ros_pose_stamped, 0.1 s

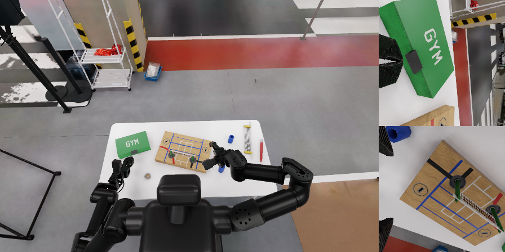R 426 -195 186, 50 18 -85, 76 38 53, 95. L 456 355 67, 87 -17 -47, -18 -98 1, 0. Camera -108 -42 1327, 55 -1 -84, -2 -100 -1
right_pose: {position: {x: 0.4256, y: -0.1955, z: 0.1865}, orientation: {x: 0.513, y: 0.813, z: 0.218, w: 0.167}}
right_gripper: {position: 0.0946}
left_pose: {position: {x: 0.4560, y: 0.3551, z: 0.0671}, orientation: {x: 0.853, y: -0.077, z: 0.513, w: 0.050}}
left_gripper: {position: 0.0000}

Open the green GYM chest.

right_pose: {position: {x: 0.4256, y: -0.1956, z: 0.1865}, orientation: {x: 0.513, y: 0.813, z: 0.218, w: 0.167}}
left_pose: {position: {x: 0.4559, y: 0.3558, z: 0.0629}, orientation: {x: 0.853, y: -0.086, z: 0.512, w: 0.054}}
